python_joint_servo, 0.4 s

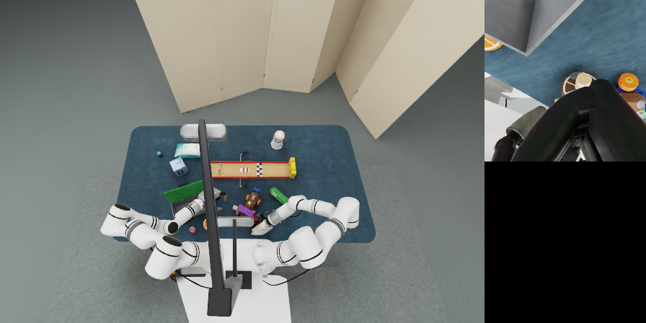R joints 29 -88 34 -98 -70 -44 -170, 191 -80 36, 60 13 -79, -75 44 -50, 22, tips -17 97 116, -34 122 143, -32 80 87, -42 81 67, -56 83 55. L joints -32 -78 -2 -115 69 47 27, 256 92 107, -32 -58 -75, 87 -48 0, 39, tips -3 92 123, 13 131 146, 18 80 84, 35 78 77, 50 82 63. Camera -43 -29 1260, 43 1 -90, -2 -100 -2
right.servo_j([0.512, -1.535, 0.585, -1.715, -1.214, -0.760, -2.965])
right.gripper.move(0.022)
right.move_thumb(-0.017, 0.097, 0.116)
right.move_index(-0.034, 0.122, 0.143)
right.move_middle(-0.032, 0.080, 0.087)
right.move_ring(-0.042, 0.081, 0.067)
right.move_little(-0.056, 0.083, 0.055)
left.servo_j([-0.555, -1.355, -0.043, -2.004, 1.203, 0.820, 0.469])
left.gripper.move(0.039)
left.move_thumb(-0.003, 0.092, 0.123)
left.move_index(0.013, 0.131, 0.146)
left.move_middle(0.018, 0.080, 0.084)
left.move_ring(0.035, 0.078, 0.077)
left.move_little(0.050, 0.082, 0.063)

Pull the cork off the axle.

right.gripper.move(0.005)
right.move_thumb(-0.017, 0.096, 0.117)
right.move_index(-0.034, 0.121, 0.143)
left.servo_j([-0.624, -1.578, -0.069, -1.837, 1.096, 0.824, 0.537])
left.gripper.move(0.046)
left.move_thumb(-0.003, 0.092, 0.122)
left.move_index(0.013, 0.130, 0.146)
